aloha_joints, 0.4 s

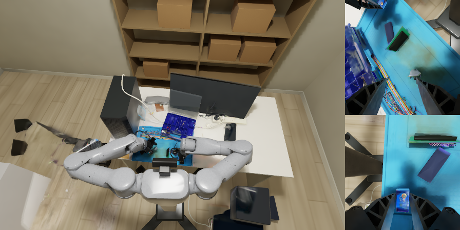R joints -12 -36 -18 -127 48 59 20, 251 -80 43, 0 20 -98, 100 -5 -1, 17. L joints 15 -15 5 -135 10 10 -49, 309 105 117, 26 -42 -87, -59 65 -49, 44. Camera -170 -42 1329, 52 1 -85, 1 -100 -1
[0.269, -0.260, 0.086, -2.355, 0.179, 0.178, -0.849, 0.53, -0.201, -0.629, -0.321, -2.211, 0.835, 1.036, 0.348, 0.20]

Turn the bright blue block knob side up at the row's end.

[0.255, -0.550, -0.034, -2.173, 0.098, 0.415, -1.225, 0.54, 0.101, -0.980, -0.687, -2.113, 1.446, 0.989, -0.129, 0.00]
